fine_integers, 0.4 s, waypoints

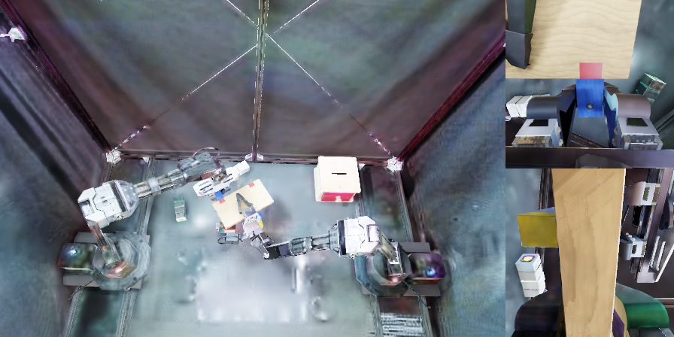R 203 57 150, 85 52 -1, 1 0 100, 15. L 213 131 133, -1 2 -100, -54 84 3, 22. Camera -226 22 1221, 45 -1 -89, 2 -100 2
20313,5749,14968,9038,16038,15953,1488,21330,13101,13266,8882,-30048,-385,2155

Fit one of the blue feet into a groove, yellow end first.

20162,5829,14845,8995,16052,15933,0,20573,12852,13289,8715,-30025,-333,4026
